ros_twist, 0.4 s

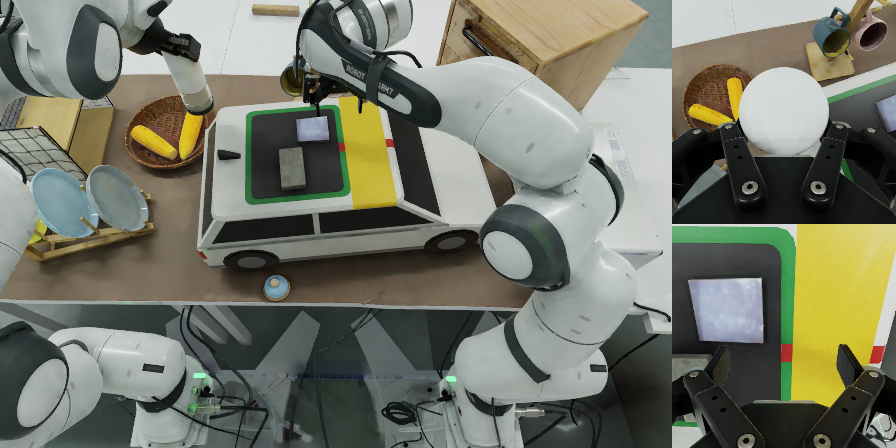R 509 -32 310, -2 2 -100, 12 -99 -2, 87. L 529 274 449, 56 -11 -82, -22 -97 -2, 62. Camera -130 -46 979, 48 2 -88, 1 -100 -2

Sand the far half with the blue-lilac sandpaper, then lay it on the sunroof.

right_twist: {linear: {x: -0.015, y: -0.105, z: 0.039}, angular: {x: 0.00, y: 0.01, z: -0.02}}
right_gripper: {position: 0.088}
left_twist: {linear: {x: -0.019, y: -0.116, z: 0.000}, angular: {x: 0.00, y: 0.00, z: -0.14}}
left_gripper: {position: 0.022}
